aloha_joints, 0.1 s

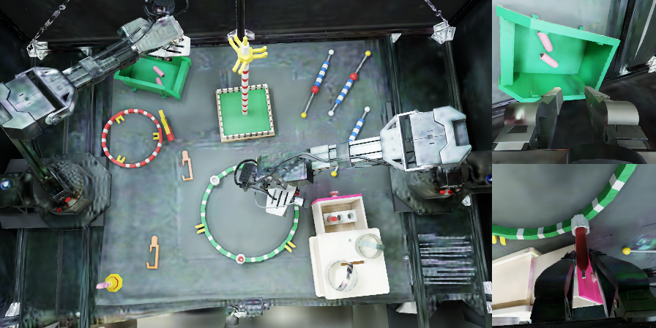R joints 0 22 7 9 81 18, -38 -120 75, -15 -39 -91, 94 -34 0, 12. L joints 41 16 2 28 80 -54, 331 244 132, 27 40 -87, -1 91 42, 25. Camera -165 19 1052, 21 -1 -98, -4 -100 0
[0.713, 0.279, 0.043, 0.493, 1.396, -0.942, 0.42, 0.002, 0.386, 0.116, 0.158, 1.418, 0.320, 0.20]

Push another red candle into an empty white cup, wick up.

[0.713, 0.279, 0.043, 0.493, 1.396, -0.942, 0.43, 0.002, 0.390, 0.118, 0.158, 1.412, 0.318, 0.43]
